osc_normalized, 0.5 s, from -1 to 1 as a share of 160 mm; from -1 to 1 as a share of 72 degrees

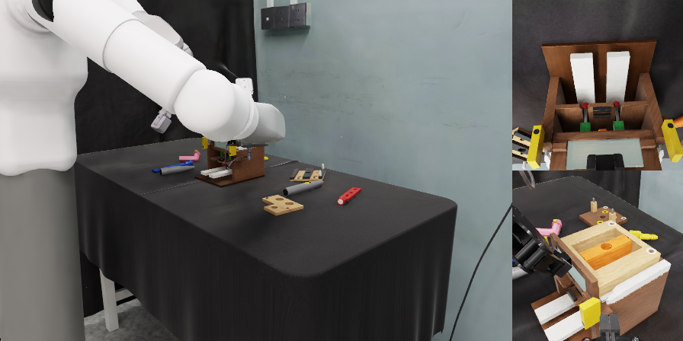R 485 -55 130, 47 83 -31, 87 -50 -1, 0. L 478 47 134, 50 4 -86, -6 100 1, 16. Camera -209 -975 360, 61 75 -26, 77 -63 -1

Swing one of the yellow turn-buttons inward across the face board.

[0.000, 0.000, 0.000, 0.000, 0.000, 0.000, 1.00, 0.007, 0.003, -0.077, -0.002, 0.000, 0.000, 1.00]
